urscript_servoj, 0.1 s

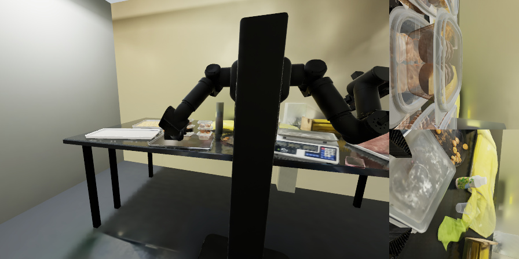R joints 26 -24 -73 -151 -9 74 86, 269 -440 287, 75 33 -57, 38 -92 -3, 105. L joints 36 27 25 -96 38 -17 -14, 373 540 87, 99 11 -10, 11 -99 1, 95. Camera -950 10 391, 93 32 -21, 32 -95 1
servoj([0.4519, -0.4226, -1.2785, -2.6333, -0.1504, 1.2915, 1.4930]) # right
rq_move(0) # right
servoj([0.6354, 0.4773, 0.4387, -1.6680, 0.6686, -0.3007, -0.2432]) # left
rq_move(25) # left

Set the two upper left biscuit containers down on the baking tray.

servoj([0.6340, 0.4757, 0.4410, -1.6668, 0.6689, -0.3089, -0.2455]) # left
rq_move(44) # left
